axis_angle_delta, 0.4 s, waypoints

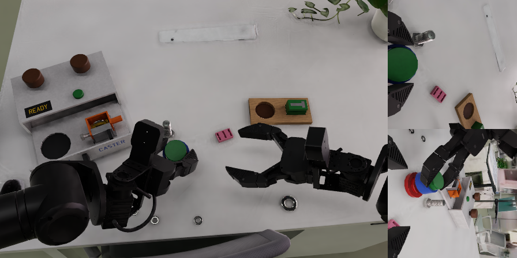R 447 -74 81, 39 84 -38, 91 -42 0, 90. L 469 48 63, 62 -36 -70, -50 -87 0, 62. Camera 147 37 767, 47 -4 -88, -8 -100 0

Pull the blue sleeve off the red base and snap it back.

right position: 0.0 0.0 0.0; gripper: 9.1
left position: 0.0 -0.1 -1.1; rotation: -0.88 -0.46 0.09 0.1; gripper: 2.0
